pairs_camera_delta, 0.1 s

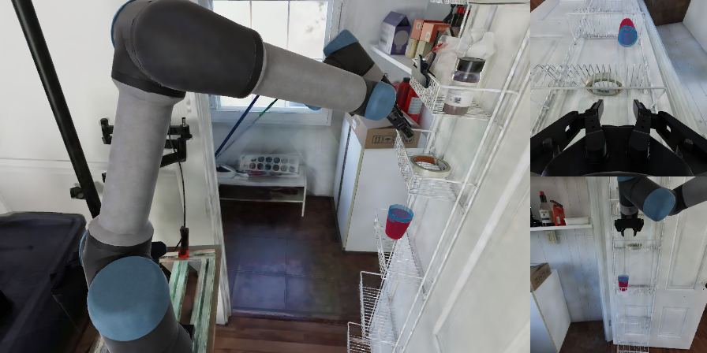R 376 -128 779, 69 68 24, 23 -52 82, 50. Camera 635, 1 -85 -53

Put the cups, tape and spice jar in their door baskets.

position x=+37 y=+27 z=+9 rotation rx=+0.0 ry=-0.9 rz=+1.4
